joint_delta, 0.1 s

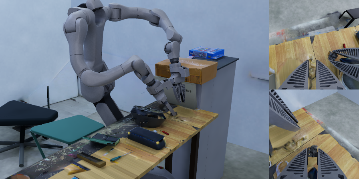R joints -74 -18 -28 -114 32 -79 -10, 515 -12 90, 47 32 -83, 56 -83 0, 32. L joints -2 38 108 -93 -117 46 31, 547 76 137, 25 -17 -95, -55 -84 0, 22. Camera 882 -1666 849, -33 88 -34, 94 35 0

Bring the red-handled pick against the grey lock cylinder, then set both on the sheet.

R539505476553553499454468 L494518503492512509486501
